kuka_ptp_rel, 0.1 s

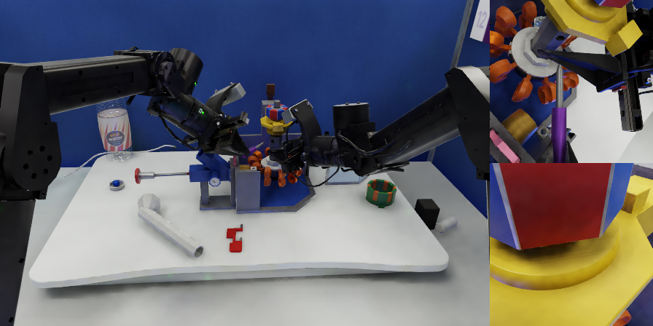R joints 13 110 69 25 -33 -11, 509 -86 101, 65 71 -27, 74 -67 -1, 24. L joints -23 119 112 -45 32 -3, 440 -11 135, 21 -72 -67, -61 -63 49, 10. Camera -209 29 465, 88 -6 -48, -7 -100 0

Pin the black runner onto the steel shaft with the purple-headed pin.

R: GRIP(0.0)
L: PTP_REL {A1 -0.13, A2 1.37, A3 2.41, A4 -1.48, A5 0.06, A6 -0.19}
L: GRIP(0.0)
